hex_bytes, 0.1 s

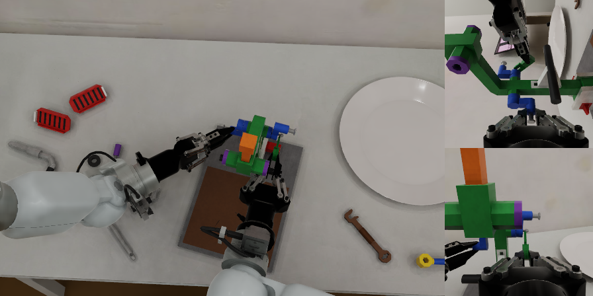R 101 948 417, 24 26 93, 97 1 -26, 11. L 14 952 473, 87 1 49, -1 100 0, 16. Camera 1092, 0 91 42, 100 0 0

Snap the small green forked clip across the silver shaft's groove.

81E7F9811800800800FFF800800800800800800FFF
